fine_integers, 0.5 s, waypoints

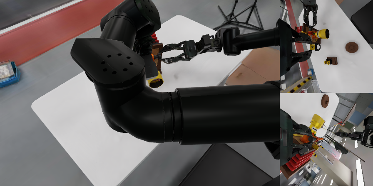R 533 -58 163, 59 80 -14, 70 -42 57, 28. L 525 126 234, 39 -21 -90, 45 89 -1, 28. Camera 73 535 789, 45 -44 -77, -70 -71 0
53277,-5825,16299,-15823,-15605,-19136,2776,52496,12561,23392,6202,26191,-1627,2762

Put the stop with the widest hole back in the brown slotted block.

53274,-5822,16301,-15821,-15606,-19136,0,53431,21112,20646,5401,26525,-1198,0
